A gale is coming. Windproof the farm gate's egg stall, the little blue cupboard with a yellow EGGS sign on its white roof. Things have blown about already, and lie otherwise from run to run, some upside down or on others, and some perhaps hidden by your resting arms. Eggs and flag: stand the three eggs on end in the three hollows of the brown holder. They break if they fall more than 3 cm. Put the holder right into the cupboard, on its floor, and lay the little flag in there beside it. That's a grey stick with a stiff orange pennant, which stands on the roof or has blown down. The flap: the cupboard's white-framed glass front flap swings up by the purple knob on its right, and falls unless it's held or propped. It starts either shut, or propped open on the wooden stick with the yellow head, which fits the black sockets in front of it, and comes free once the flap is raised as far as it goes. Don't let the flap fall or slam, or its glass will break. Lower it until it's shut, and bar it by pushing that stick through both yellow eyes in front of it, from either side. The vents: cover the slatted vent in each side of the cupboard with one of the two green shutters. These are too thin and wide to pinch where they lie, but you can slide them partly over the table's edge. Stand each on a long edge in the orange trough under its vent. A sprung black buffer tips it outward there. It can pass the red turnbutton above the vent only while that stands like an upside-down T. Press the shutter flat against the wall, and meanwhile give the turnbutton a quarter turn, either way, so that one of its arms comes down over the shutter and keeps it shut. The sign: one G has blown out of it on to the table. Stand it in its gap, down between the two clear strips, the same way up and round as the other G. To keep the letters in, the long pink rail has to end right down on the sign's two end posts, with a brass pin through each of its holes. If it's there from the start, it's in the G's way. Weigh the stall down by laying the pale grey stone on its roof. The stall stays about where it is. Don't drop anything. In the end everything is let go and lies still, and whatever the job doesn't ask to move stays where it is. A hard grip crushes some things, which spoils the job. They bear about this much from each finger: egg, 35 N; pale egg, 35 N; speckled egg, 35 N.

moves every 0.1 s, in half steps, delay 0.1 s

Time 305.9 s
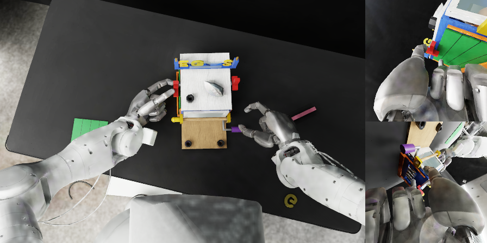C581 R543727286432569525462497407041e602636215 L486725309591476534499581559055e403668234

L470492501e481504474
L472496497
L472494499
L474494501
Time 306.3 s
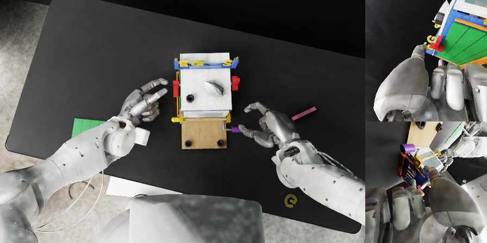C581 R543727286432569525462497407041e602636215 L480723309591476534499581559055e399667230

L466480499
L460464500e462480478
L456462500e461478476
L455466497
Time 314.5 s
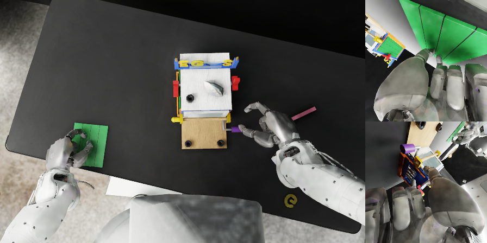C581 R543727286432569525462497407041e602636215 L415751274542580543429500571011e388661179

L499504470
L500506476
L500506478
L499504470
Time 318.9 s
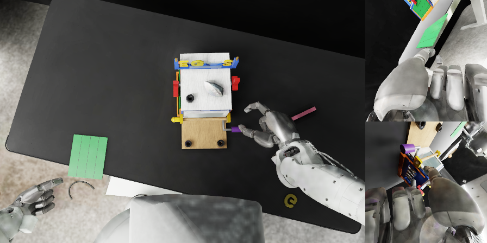C581 R543727286432569525462497407041e602636215 L392756239587512547488599499011e385657179

L505492508503492486500e509512507
L504498504501498494500e502504504
hold
hold
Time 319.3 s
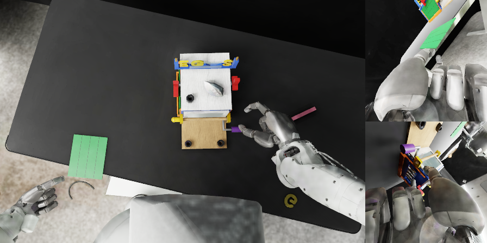C581 R543727286432569525462497407041e602636215 L393754241585500553500600500011e387660180

hold
hold
L502498502500500500522
L504498504500500500522
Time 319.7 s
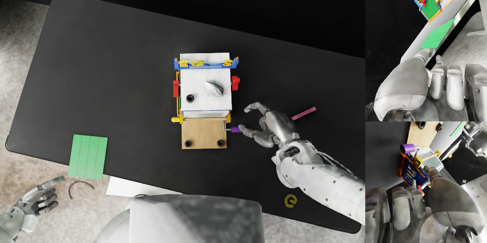C581 R543727286432569525462497407041e602636215 L393754241585500553500600500011e387660180

L511500509500498500510
L522500514
L524500514
L517500510
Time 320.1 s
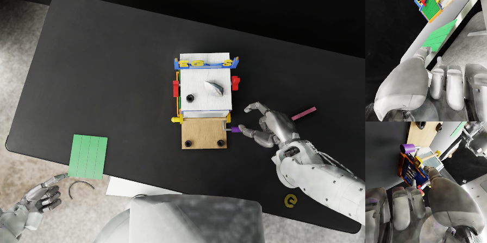C581 R543727286432569525462497407041e602636215 L397754243584500554500600500029e387660179

L517500510
L522500514
L524500514
L517500510
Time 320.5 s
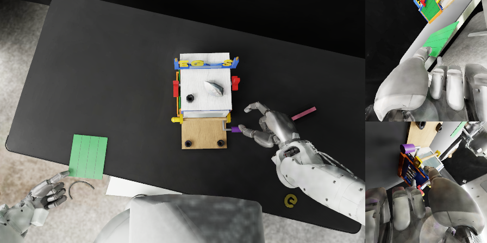C581 R543727286432569525462497407041e602636215 L401754246584500554500600500029e387660179

L509500505500500500469
L502500502500500500469
hold
hold
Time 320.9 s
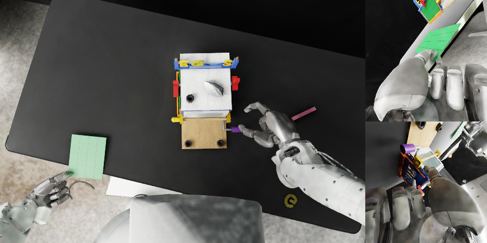C581 R543727286432569525462497407041e602636215 L403754247584500554500600500001e387660179

hold
hold
L502488500
L502476500
L498446498
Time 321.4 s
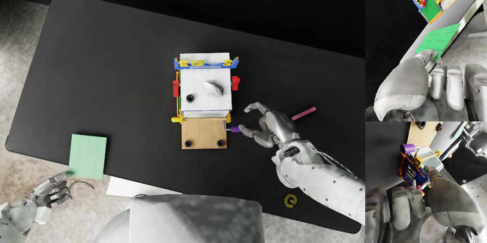C581 R543727286432569525462497407041e602636215 L403752247584500554500600500001e386658178

L498420498
L497454494
L497492494
hold
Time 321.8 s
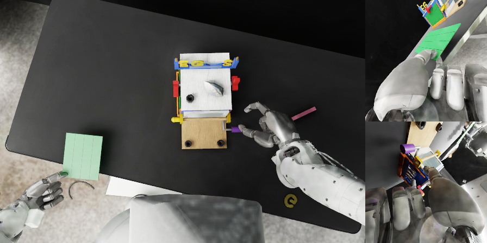C581 R543727286432569525462497407041e602636215 L403741246584500554500600500001e382649174

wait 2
L519498512500508500500e495504513
L569490541502526496500e486508542
L619478564503546494500e478512577
L642464570506562497500e474506601
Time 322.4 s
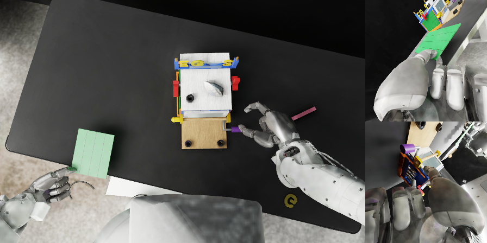C581 R543727286432569525462497407041e602636215 L414740252591498541502600500001e380649180

L636456554505568506500e473490613
L610452535505566512500e475474611
L572458517506556516500e481464594
L539468508504542518500e487464570
